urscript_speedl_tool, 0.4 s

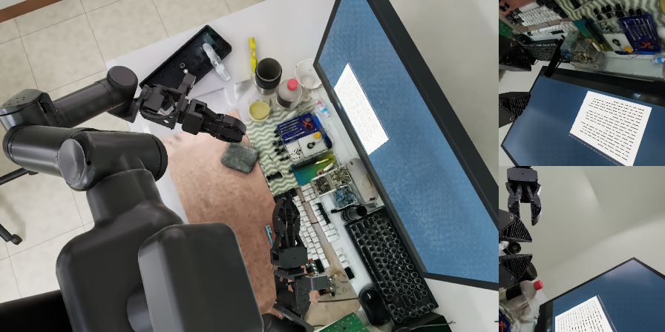R 93 944 105, -6 -13 99, 89 44 12, 14. L -26 962 303, 93 25 -28, 33 -89 31, 25. Camera 1199, 0 98 21, 100 0 0

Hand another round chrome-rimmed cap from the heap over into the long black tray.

speedl(in_tool([0.021, -0.103, 0.159, 0.51, 0.15, -0.07]), a=5) # right
rq_move(255) # right
speedl(in_tool([-0.152, 0.047, 0.127, -0.33, -0.31, -0.13]), a=5) # left
rq_move(192) # left
